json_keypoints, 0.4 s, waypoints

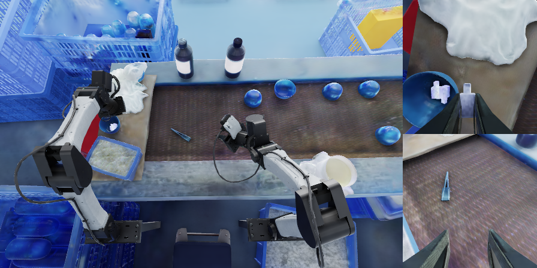R 364 -117 135, 48 66 -58, 81 -59 0, 41. L 476 323 133, 29 10 -95, 26 -96 -2, 16. Camera 48 -44 918, 37 1 -93, -1 -100 -2
{"right": {"points": [306.4, -196.5, 204.2, 339.4, -99.3, 135.0, 388.8, -135.5, 134.7]}, "left": {"points": [441.0, 311.0, 246.9, 480.4, 306.2, 132.2, 470.9, 340.8, 133.1]}}

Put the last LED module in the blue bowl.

{"right": {"points": [306.3, -196.5, 204.1, 338.9, -98.9, 135.0, 389.2, -135.8, 134.8]}, "left": {"points": [419.1, 364.1, 249.4, 455.3, 364.4, 134.6, 449.9, 383.6, 134.6]}}
